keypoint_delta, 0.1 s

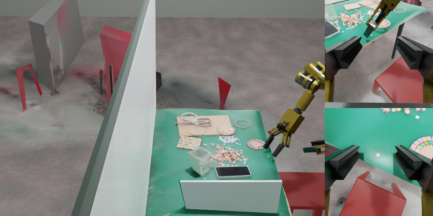R 521 1086 1649, -52 83 -21, -38 0 93, 63. L 667 1001 1556, -63 48 61, 70 0 72, 62. Camera 1117, 0 46 89, 100 0 0

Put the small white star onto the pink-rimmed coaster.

R501502501484500538514500463 L500500500470500469528500528
